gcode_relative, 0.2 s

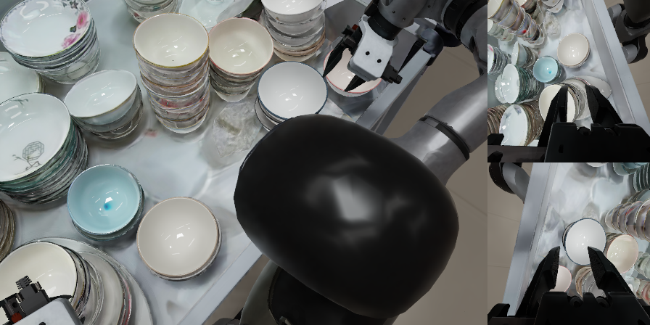R 178 -295 201, 18 44 -88, 90 28 33, 40. L 195 222 256, 14 -57 -81, -92 24 -32, 25. Camera 21 116 759, 28 -31 -91, -74 -67 0

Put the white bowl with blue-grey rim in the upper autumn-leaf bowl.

T1 G91 G1 X0.7 Y-0.1 Z-0.4 A0.0 B0.0 C0.0 S40.9
T2 G91 G1 X0.0 Y0.0 Z0.0 A0.0 B0.0 C0.0 S25.8
